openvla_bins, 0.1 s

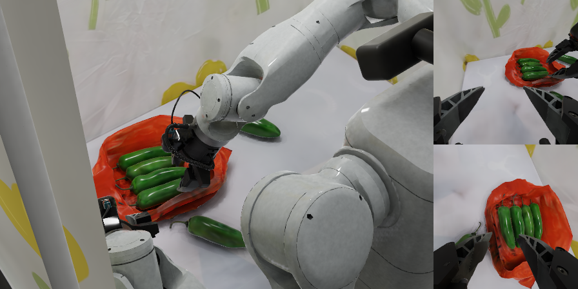R -70 58 1262, -42 53 73, -22 -85 48, 52. L -193 141 1113, -30 -14 94, 93 -24 26, 79. Camera 1035, 0 -70 -71

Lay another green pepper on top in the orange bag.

141 135 117 116 143 145 199 128 128 128 128 128 128 255
